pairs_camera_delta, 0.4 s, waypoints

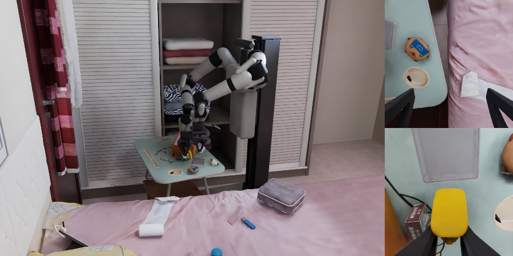R -38 142 1907, 0 94 33, -23 32 -92, 23. L 27 91 1699, -1 94 34, 21 33 -92, 79. Camera 851, 0 -94 -34

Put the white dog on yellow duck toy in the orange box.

R: position x=+8 y=-119 z=+81 rotation rx=+0.6 ry=-2.9 rz=-0.3 grip=-23 | L: position x=+0 y=+0 z=+0 rotation rx=+0.0 ry=-0.1 rz=+0.0 grip=+1
